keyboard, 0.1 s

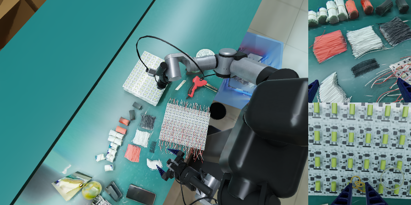R 47 1047 421, -23 97 10, 40 0 92, 19. L 52 1011 -26, -67 55 50, 60 1 80, 103. Camera 1143, 0 96 28, 100 0 0

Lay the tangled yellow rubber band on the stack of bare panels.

R> a1 f1 x19
